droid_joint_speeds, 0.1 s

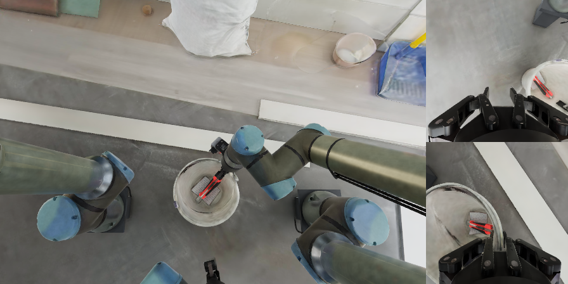R joints 129 -85 141 -145 -79 172, 153 -48 128, -14 13 -98, 73 -66 -19, 23. L joints -39 -91 122 -122 -90 -53, -167 -9 251, 0 0 -100, 97 25 0, 56. Camera 79 1 884, 24 0 -97, 1 -100 0

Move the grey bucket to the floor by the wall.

[0.00, -0.04, -0.02, 0.05, 0.01, 0.00, 1.00, 0.00, 0.00, 0.00, 0.00, 0.00, 0.00, 0.37]
